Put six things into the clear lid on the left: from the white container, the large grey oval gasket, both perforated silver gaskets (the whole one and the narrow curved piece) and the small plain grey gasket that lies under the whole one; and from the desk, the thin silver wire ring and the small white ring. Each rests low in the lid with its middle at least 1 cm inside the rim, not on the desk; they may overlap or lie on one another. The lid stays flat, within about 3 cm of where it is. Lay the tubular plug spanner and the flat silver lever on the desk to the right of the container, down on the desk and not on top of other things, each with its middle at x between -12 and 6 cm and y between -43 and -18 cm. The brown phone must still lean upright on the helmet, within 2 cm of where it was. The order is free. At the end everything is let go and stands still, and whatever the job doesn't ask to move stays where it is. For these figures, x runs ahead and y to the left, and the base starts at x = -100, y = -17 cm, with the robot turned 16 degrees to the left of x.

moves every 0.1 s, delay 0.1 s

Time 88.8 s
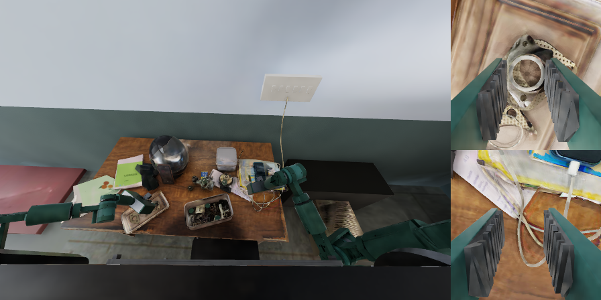C552 R543691329495596526598500520028e582639254 L393720319512597523586501448027e331612270 E500552

L500503500500500500511
L501501500500501500505
hold
hold
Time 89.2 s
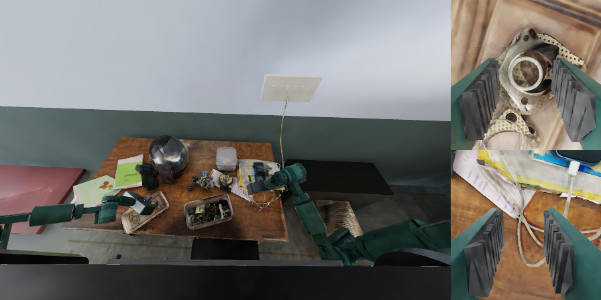C552 R543691329495596526598500520028e582639254 L392723319512597523585502448037e332613270 E500552

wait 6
R491501497 L500489501
R481501493 L500478501
R468502488 L498474499500500500538
R459503486e489495507 L496474498500499500538
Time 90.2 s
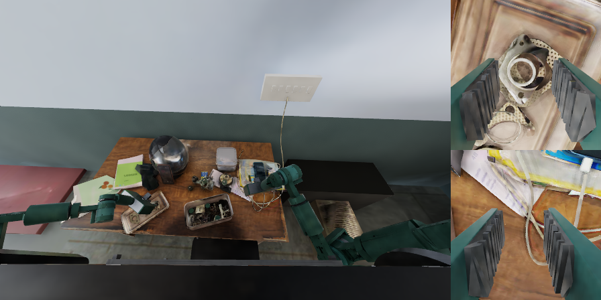C552 R539691327495597526598500520028e580639253 L393719319513597522585501447037e331612270 E500552

R452503483500501500500e487494511 L494473496500500500528
R448502482 L491473494500500500517
R445502481 L487467490500500500506
R445503481e472485510 L484461486
